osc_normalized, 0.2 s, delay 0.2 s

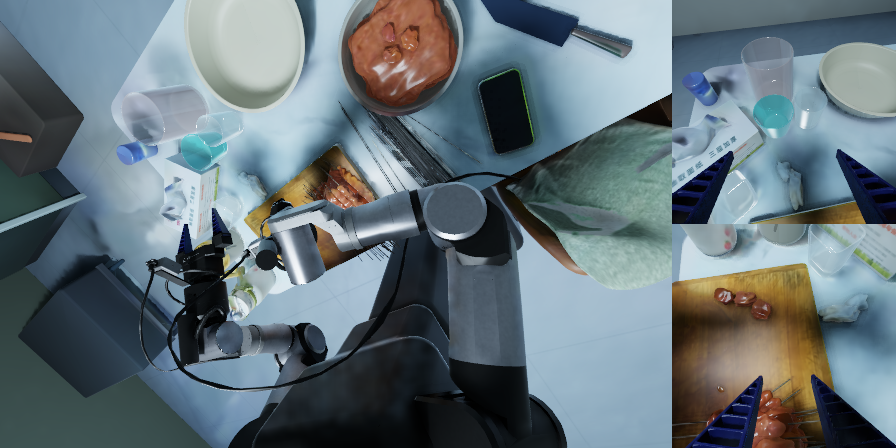R 314 108 121, 5 61 -79, 100 -9 -1, 50. L 443 230 240, 83 -10 -56, -13 -99 -2, 103. Camera 392 -399 787, -19 51 -84, -60 -74 -32

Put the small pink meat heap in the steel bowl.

[-0.047, 0.136, -0.076, 0.013, -0.002, 0.045, 0.03, 0.000, 0.000, 0.000, 0.000, 0.000, 0.000, -1.00]
